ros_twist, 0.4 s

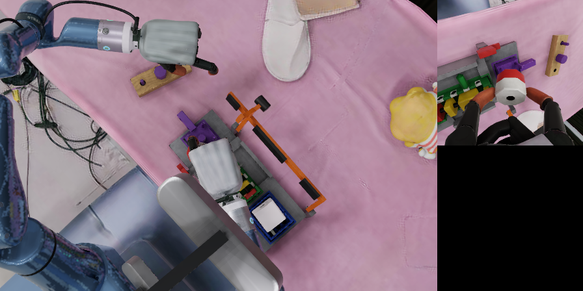R 314 141 124, 27 37 -89, 22 87 43, 44, tips 29 98 121, 23 135 140, 4 69 73, -14 77 68, -33 79 67. L 409 262 210, 19 -45 -88, 57 -67 47, 53, tips -17 86 127, -3 132 151, 7 71 81, 25 77 72, 45 80 77. Camera 223 -9 1374, 10 11 -99, 74 -67 0

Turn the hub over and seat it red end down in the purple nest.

right_twist: {linear: {x: 0.032, y: 0.049, z: -0.028}, angular: {x: -0.56, y: -0.34, z: 0.10}}
right_gripper: {position: 0.000}
right_thumb: {thumb_x: 0.000, thumb_y: 0.000, thumb_z: 0.000}
right_index: {index_x: 0.000, index_y: 0.000, index_z: 0.000}
right_middle: {middle_x: 0.000, middle_y: 0.000, middle_z: 0.000}
right_ring: {ring_x: 0.000, ring_y: 0.000, ring_z: 0.000}
right_little: {little_x: 0.000, little_y: 0.000, little_z: 0.000}
left_twist: {linear: {x: 0.000, y: 0.000, z: 0.000}, angular: {x: 0.00, y: 0.00, z: 0.00}}
left_gripper: {position: 0.061}
left_thumb: {thumb_x: 0.000, thumb_y: 0.000, thumb_z: 0.000}
left_index: {index_x: 0.000, index_y: 0.002, index_z: 0.000}
left_middle: {middle_x: 0.000, middle_y: 0.000, middle_z: 0.000}
left_ring: {ring_x: 0.000, ring_y: 0.000, ring_z: 0.000}
left_little: {little_x: 0.000, little_y: 0.000, little_z: 0.000}
